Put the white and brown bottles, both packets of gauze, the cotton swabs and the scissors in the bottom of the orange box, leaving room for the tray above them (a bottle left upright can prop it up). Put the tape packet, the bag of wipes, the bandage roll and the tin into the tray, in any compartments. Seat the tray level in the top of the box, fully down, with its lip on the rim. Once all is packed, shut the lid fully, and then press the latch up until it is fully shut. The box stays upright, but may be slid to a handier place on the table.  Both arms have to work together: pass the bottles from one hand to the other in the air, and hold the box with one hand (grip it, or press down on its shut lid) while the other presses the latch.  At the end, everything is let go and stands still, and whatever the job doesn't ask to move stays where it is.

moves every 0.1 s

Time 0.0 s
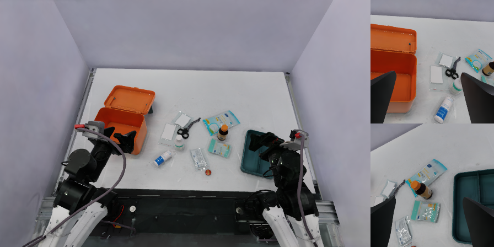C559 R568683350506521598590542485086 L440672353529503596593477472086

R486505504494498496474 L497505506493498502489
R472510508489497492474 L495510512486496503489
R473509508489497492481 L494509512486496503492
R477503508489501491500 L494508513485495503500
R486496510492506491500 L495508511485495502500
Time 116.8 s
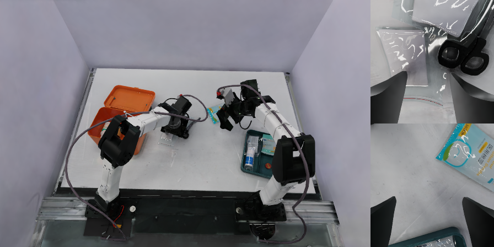C559 R541717390448577536557500582085 L481742385503594534595508470056

L496507494
L496507494
L496506494
L495506494
L496505494
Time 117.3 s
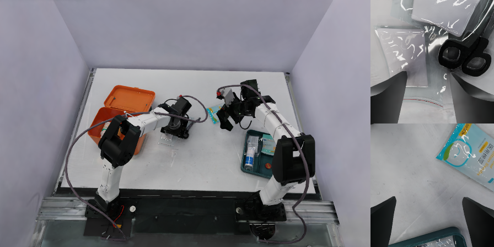C559 R541717390448577536557501582085 L481743384503594534595508471056

L497503496
L497503496
L497503496499499501460
L497503496499499501460
L496503496499499501460
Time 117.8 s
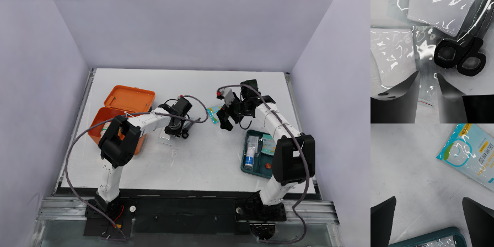C559 R541717390448577536557501582085 L482742384504594535595507471016

L493504496498499502480
L493504496498499502488
L494503496498499502492
L494503496498499502492
L495502496498499502492
L495502496
L495502497
L495502497
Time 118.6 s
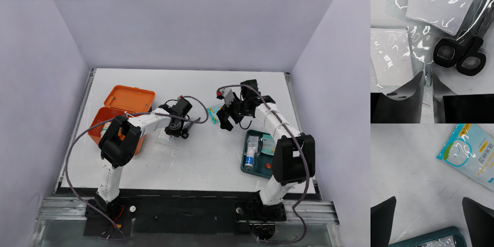C559 R541717390448578536557501582085 L482743384503594535595507471009

L495502497
L496502498
L496502498
L497502498
L497502498
L497501499
L498489499
L498476499
L498464499
L502453503
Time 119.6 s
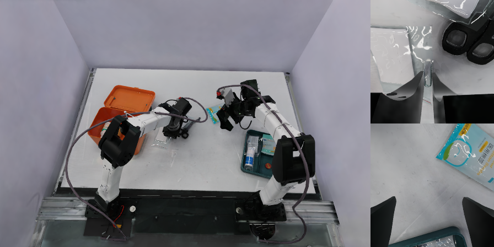C559 R541717390448578536557501582085 L478741380497596528595511471009

L508440510506500495492
L512431514508500493492
L512425514510500492492
L511435513510499491492
L510435511510499491492
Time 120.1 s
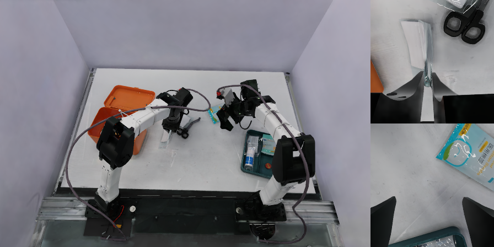C559 R541717390448578536557501582085 L479728381497596527595511471009

L508435509509499492492
L510429511509499492492
L511438511509500492492
R486503504 L504440508508499492492
R473505508499500499500 L497443505507499493492
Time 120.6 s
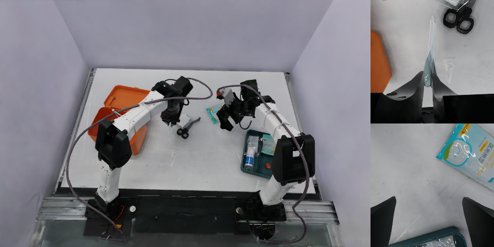C559 R541718390448578535557501582085 L479711382498596530596510473009

R461507513 L494437505507499493492
R465501514 L499446506508500492492
R466496518503502500500 L489455503508501492492
R466494520504503500500 L478466500507501493492
R458495523504502500500 L467463500507501492492
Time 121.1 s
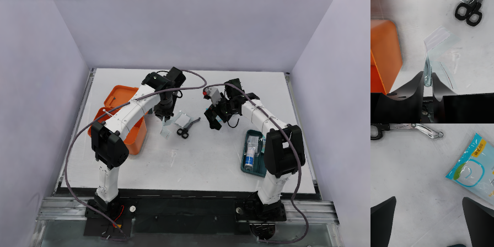C559 R528722393450581531556502583085 L471701382497596529597510477009

R464497518503502501500 L477462502509502491492
R465498517502502500500 L478465503510504490492
R466497518502503500500 L478472501510505491492
R459496521503503500500 L471477501509505492492
R465497514 L479475508511504491492
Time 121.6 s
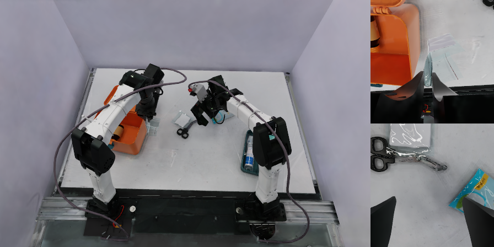C559 R515724399451581531555501583085 L455697379497596527598508480009

R466500511 L480473511513505490492
R466501513501503500500 L480474511514506490492
R459501517 L473476510513505491492
R465501513501502500500 L480475512514505492492
R467507509499502499500 L481479513515506492492
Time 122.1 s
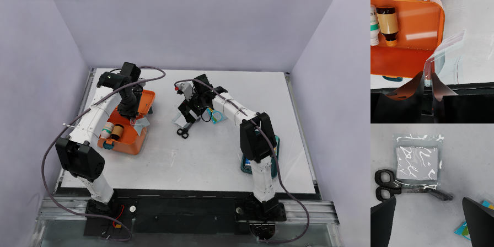C559 R502727404452582532555500583085 L441694378499596528598506482009

R468510509 L480486512514507492492
R463512513 L472491511514506492492
R471509507 L476501514515505493492
R482503502 L488511516516506494492
R492495501 L498520518516508495492
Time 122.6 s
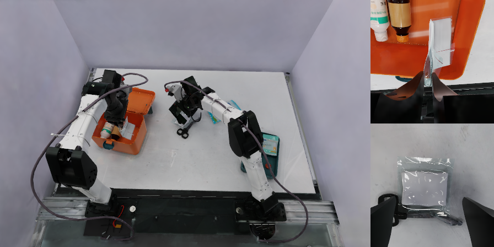C559 R493734407454584530556501583085 L429703373502597526599502483009

R496489504 L505510523516508495492
R495489504 L505510527518506495492
R495490503 L505511529519505495492
R496490503 L504520526518505495492
R496492502 L505511526517504495492
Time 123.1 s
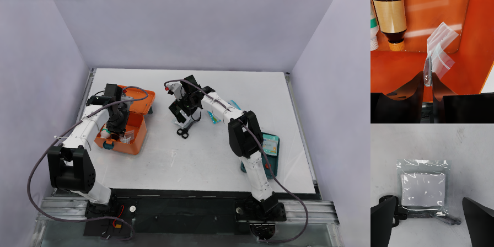C559 R493732408454583532557501582085 L427718371503597524598502481009

R497495501 L509510530518504494492
R498496500 L512510531518504492492
R498497499 L513511528516504492492
R498497499 L515514526513504490492
R499497500 L517510527512504488492
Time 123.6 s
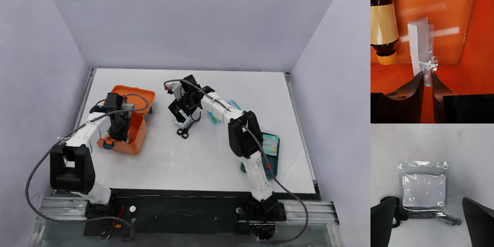C559 R492732408454583532557501582085 L427728370507596527598498481009

R499497500 L519507529512503487492
R500497501 L517501528512503489492
R500497501 L517498527511503490492
R500497501 L516496526511503491492
R500497501 L516497525511502491492
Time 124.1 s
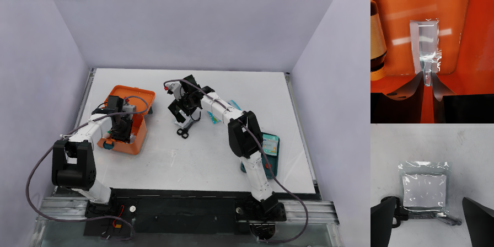C559 R492732408454583532557500582085 L430733371514596526598492480009

R500497501 L515498523510502491492
R500497501 L515498523510502491492
R500498501 L515497524510502491492
R500498501 L515497523510502491492
R500498501 L513494523510501492492
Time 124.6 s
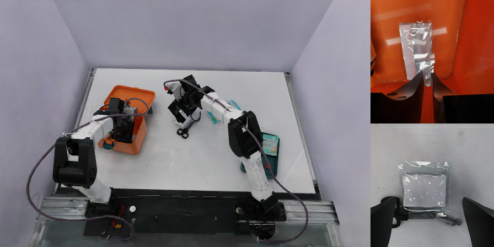C559 R492732408454583532557500582085 L432736371517595524597487481009

R500498501 L512492524511501493492
R500498500 L510490524511501494492
R500498500 L510489524511502494492
L510489523511502494492
L509489523511502494492
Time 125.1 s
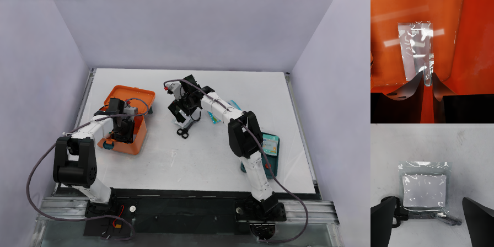C559 R492732408454583532557500582085 L433737372520595526597485481009

L508490522510502495492
L506491518508502497492
L504492514506501498492
L502493510505501499492
L501494507503500500492
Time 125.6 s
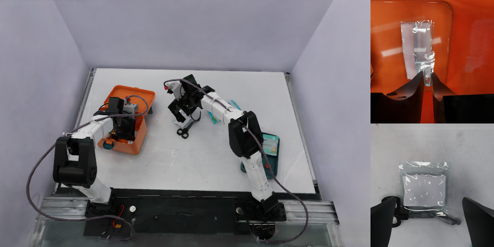C559 R492731408454582532557500582085 L435736376524592531596482479009

L500495505
L499496503
R500502500 L499498500
R501502500
R501502500 L499500498
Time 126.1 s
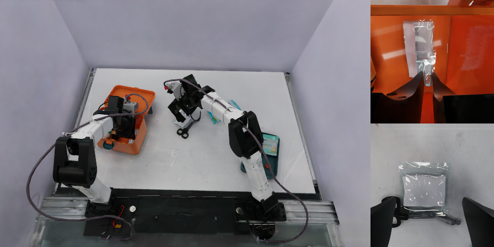C559 R492731408453582532557500582085 L435734377524591533596483478009

R501502500 L499500498
R501502500 L499500498
R501502500 L499500498
R501502500 L499500498
R501502500 L499500498
R501502500
R501502499
R501502500
R501502500
R501502499
R500502499
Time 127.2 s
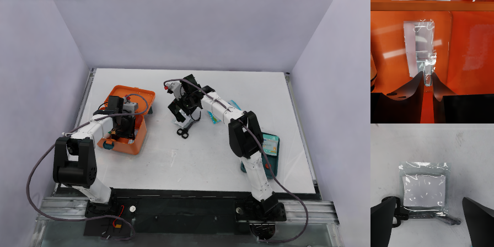C559 R492731408453582533557500582085 L434734377523592533596483479009

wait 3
R498510498 L501500500500501500532
R495518497 L501500500500501500532
R493522496 L495487504502500505528
R491522496 L489473508505500510500
R489521496 L485461512507500514500
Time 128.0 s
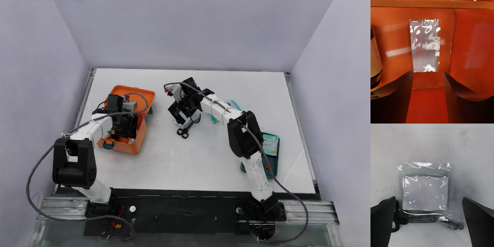C559 R492735407453582533557500582085 L433731378519592535597488480039

R491518496 L487453511507501513500
R493515497 L490453506504501511500
R495513498 L492458500500501508500
R497512498498501498500 L494471496498501506500
R497513497498501498500 L496476494497501504500
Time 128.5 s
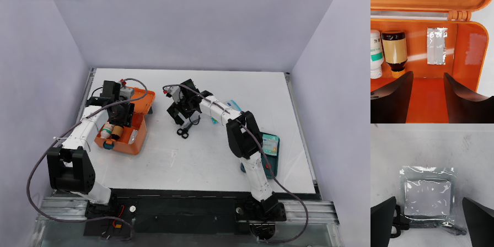C559 R490736407452581534557499582085 L430713382511590542598498480039

R497513497497501498500 L497480493496502503500
R498513497497501498500 L499479495497502503500
R498511498498500498500 L499481498498502502500
R499506500 L500486497498502502500
L500491497498502502500
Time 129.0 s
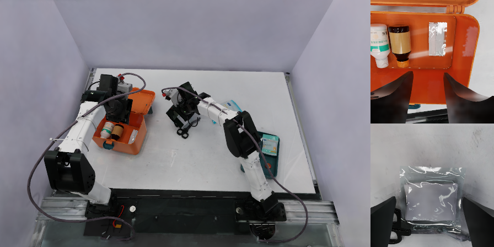C559 R490740406454583532557500582085 L429705381509591541598499479039

R499494502 L500493498
R499494501 L500493499
R500496500 L501492501
R501498499 L501491502
R501498499 L501494502
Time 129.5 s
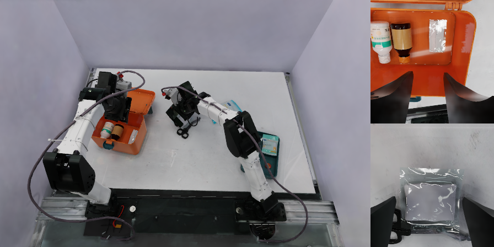C559 R490740406454583532557500582085 L429701381509591541598500479039

R500498500 L501498502
R500498500 L501502501
R500498500 L501503502
R500498500 L501503503
R500498501 L501502503
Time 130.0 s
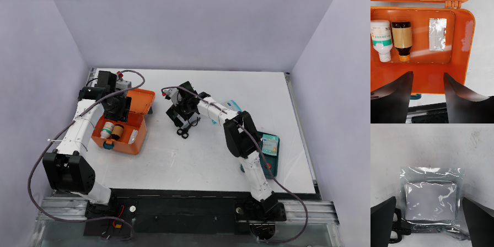C559 R490740406454583532557500582085 L429700380509591541598500479039

R500498500 L501503503
R500498501 L500503503
R500498501 L500504502
R500498500 L500502502
R500498500
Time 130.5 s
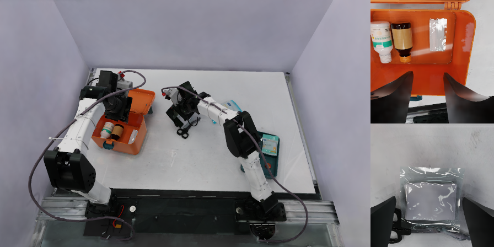C559 R490740406454583532557500582085 L429701381509591539597501478039

R500498500
R500498500
R500498500
R500498500
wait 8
R500501500
R500504500500501500500
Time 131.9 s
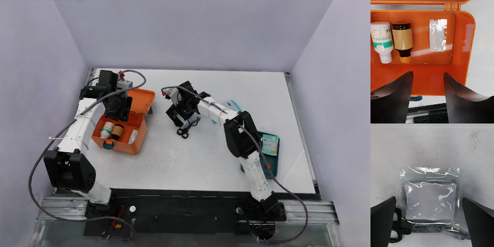C559 R490739406454583532557500582085 L430701381509591540597501478039

R500507500
R500509499
R500510499499502500500
R500511499
R500509500
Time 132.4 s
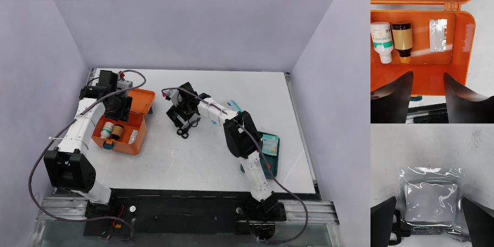C559 R490741406454583532557500582085 L430701381509591540597501478039

R500507500
R500506500
R500507499
R500507499
R500507499
R501507499
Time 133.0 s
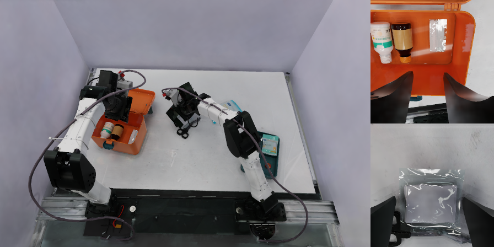C559 R489741407454582533558500582085 L430701381509591540597501478039

R501507499
R501507499
R501505499
R500505499
R500505499
R500505499
R500505499
R500505499
R500505499
R500505499
R500505499
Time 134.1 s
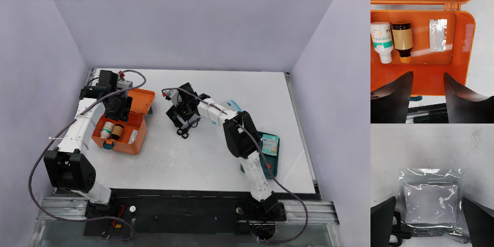C559 R490741406454583533559500581085 L430701381509591540597501478039

R501504500
hold
hold
hold
R500499500501500500486
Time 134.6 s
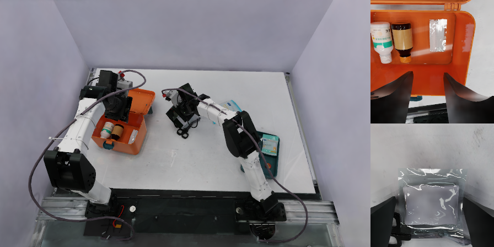C559 R490742406455583532559500581084 L430701381509591540597501478039

R500499500501500500486
R500499500500500500490
R501499499500500500491
R501499499500500500491
R501499499500500500491
hold
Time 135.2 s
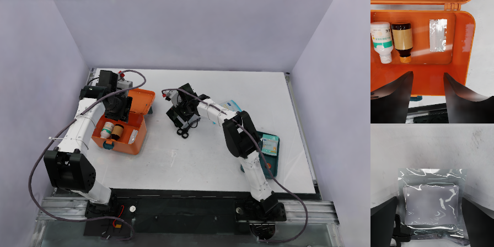C559 R489742407454582533559500581081 L430701381509591540597501478039

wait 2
R501500498
R501499498
R502500498
R501500498
R501499498
R501500498
R501500498
R501500498
R501499498
R501500498
R501500498
R501500498
R501499498
R501500498
R501500498
hold
R501488499
